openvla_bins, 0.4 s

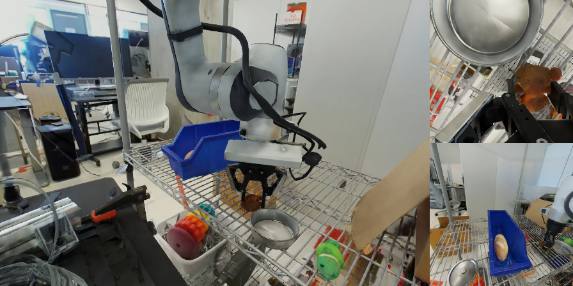R 93 142 533, -3 94 35, -98 -10 19, 43. Camera 333, 3 -94 -35

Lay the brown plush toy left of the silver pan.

128 128 128 128 128 128 176
